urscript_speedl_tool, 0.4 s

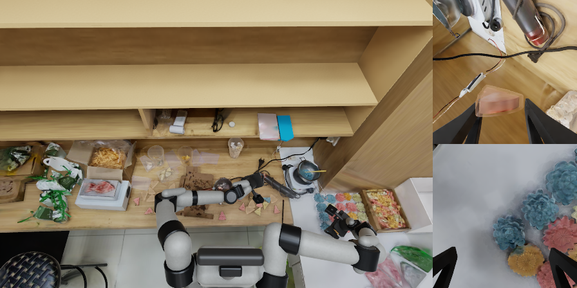R 594 1264 349, -24 94 23, 71 1 71, 89. L 235 1163 566, 56 55 62, -74 68 6, 41. Camera 1346, 1 83 55, 100 -1 0

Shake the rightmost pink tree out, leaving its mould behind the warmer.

speedl(in_tool([0.000, 0.000, 0.000, 0.00, 0.00, 0.00]), a=5) # right
rq_move(2) # right
speedl(in_tool([-0.483, 0.343, -0.055, 0.04, -0.99, -1.44]), a=5) # left
rq_move(149) # left
